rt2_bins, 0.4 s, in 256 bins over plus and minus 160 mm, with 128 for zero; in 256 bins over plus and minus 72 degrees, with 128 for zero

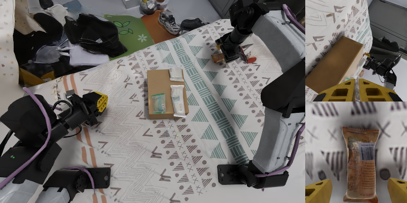R 528 -303 40, 18 -15 -97, -94 -32 -12, 61. L 276 207 151, 69 -56 -45, 55 1 84, 3. Camera 138 48 551, 29 -1 -96, -2 -100 1

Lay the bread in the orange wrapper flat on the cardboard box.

0 128 128 121 128 128 128 108 128 128 128 128 128 128 245
